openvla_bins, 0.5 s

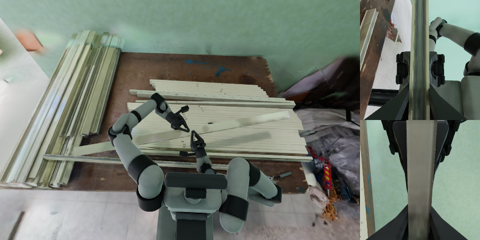R 71 70 1034, -32 -90 28, 6 -32 -95, 18. L 40 58 1036, 76 62 -16, 6 -32 -95, 17. Camera 1185, 0 -53 -85

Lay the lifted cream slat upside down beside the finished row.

129 129 130 128 128 128 0 128 128 128 128 128 128 117
